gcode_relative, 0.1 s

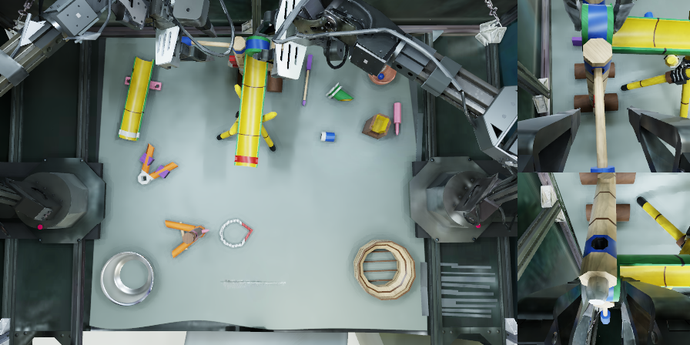R 304 -5 196, 16 49 -86, -99 11 -12, 30. L 310 93 182, -7 -65 -75, -99 14 -2, 42. Camera 3 -2 854, 7 0 -100, 0 -100 0

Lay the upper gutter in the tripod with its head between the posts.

T1 G91 G1 X0.4 Y0.0 Z0.0 A0.0 B0.0 C0.0 S0.0
T2 G91 G1 X-0.1 Y4.7 Z0.1 A0.0 B0.0 C0.0 S42.5
